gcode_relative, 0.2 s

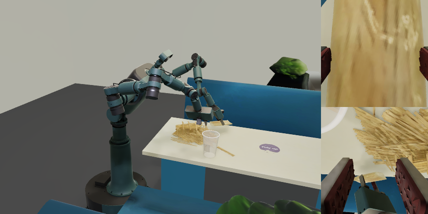R 680 -112 181, 12 57 -82, -99 12 -7, 30. L 755 216 69, 42 28 -86, 54 -84 -1, 64. Base. Camera 934 -1698 865, -30 89 -34, 95 32 0

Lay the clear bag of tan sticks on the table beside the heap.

T1 G91 G1 X-18.7 Y42.9 Z-15.2 A-0.2 B1.5 C7.9 S30.0
T2 G91 G1 X6.5 Y-19.6 Z0.7 A0.0 B0.5 C-12.8 S59.1
